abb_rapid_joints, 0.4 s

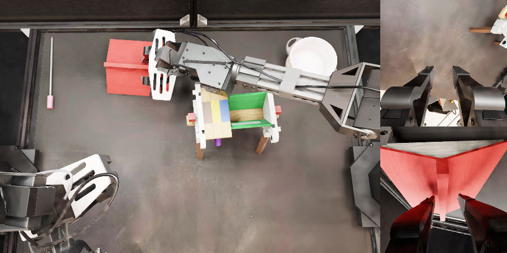R joints -25 43 -23 -6 37 159, 286 114 54, 27 47 -84, -96 7 -27, 30. L joints -5 -16 19 4 71 57, -2 140 242, 0 -31 -95, 49 -83 27, 23. Camera 4 -1 705, 20 1 -98, -1 -100 -1
T_ROB_R: MoveAbsJ [-24.8,42.8,-23.2,-6.2,36.7,158.8], vmax, fine, tool0;
T_ROB_R: g_MoveTo 30.5;
T_ROB_L: MoveAbsJ [-4.5,-16.1,18.7,4.2,71.3,56.5], vmax, fine, tool0;
T_ROB_L: g_MoveTo 22.5;

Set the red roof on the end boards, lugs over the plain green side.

T_ROB_R: MoveAbsJ [-25.0,43.1,-24.3,-6.3,36.8,158.8], vmax, fine, tool0;
T_ROB_R: g_MoveTo 29.8;
T_ROB_L: g_MoveTo 23.8;
